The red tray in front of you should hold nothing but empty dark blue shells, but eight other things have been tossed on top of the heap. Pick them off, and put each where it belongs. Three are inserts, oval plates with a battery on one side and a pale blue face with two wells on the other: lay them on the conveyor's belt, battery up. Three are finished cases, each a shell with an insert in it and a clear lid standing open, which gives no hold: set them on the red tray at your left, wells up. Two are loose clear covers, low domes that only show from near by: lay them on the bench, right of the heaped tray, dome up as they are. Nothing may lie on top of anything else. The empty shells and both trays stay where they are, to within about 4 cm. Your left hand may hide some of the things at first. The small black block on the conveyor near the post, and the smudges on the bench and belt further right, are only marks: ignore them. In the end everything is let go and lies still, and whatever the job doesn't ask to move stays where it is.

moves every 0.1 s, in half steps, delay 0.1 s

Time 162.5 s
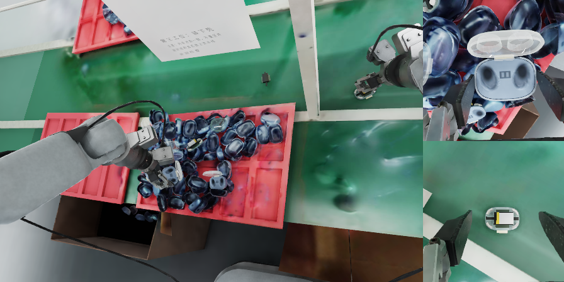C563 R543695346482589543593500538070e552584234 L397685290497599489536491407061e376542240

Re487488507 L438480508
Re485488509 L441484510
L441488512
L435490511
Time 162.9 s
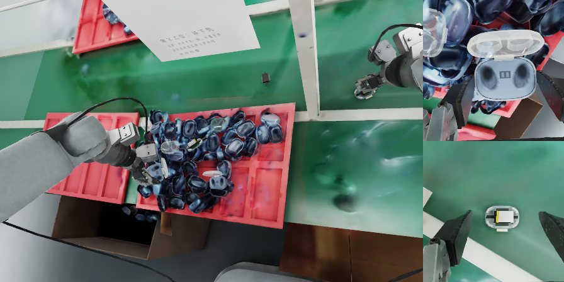C563 R544695345482589542593500538070e551583234 L387681291497599489536491407061e372541237

L427490512
L454494507
Re485490509 L460496506
Re483488509 L460496506
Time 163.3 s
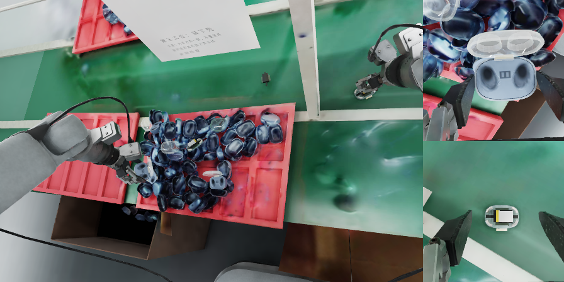C563 R543695345482589543593501538070e550582234 L376679293497599489536491407061e367541235

R504502499 L456496507
L466496505
L472496503
L476496503
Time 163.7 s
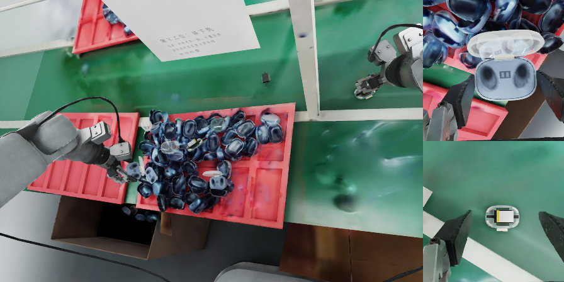C563 R543695345482589542593501538070e548581235 L369678294497599489536491407061e365542235

L486498503
Re487492509 L488500502
Re485490509 L486500501
R504498499 L484500501
